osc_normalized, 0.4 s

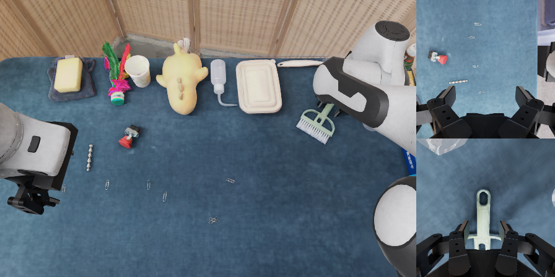R 685 -354 28, -3 0 -100, -48 -88 1, 45. L 327 249 305, -1 -1 -100, -100 -1 1, 85. Camera 233 -34 834, 35 4 -93, 12 -99 0

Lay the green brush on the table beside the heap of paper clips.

[0.001, 0.001, -0.001, -0.001, -0.009, -0.002, 0.99, 0.000, 0.000, 0.000, 0.000, 0.000, 0.000, -1.00]
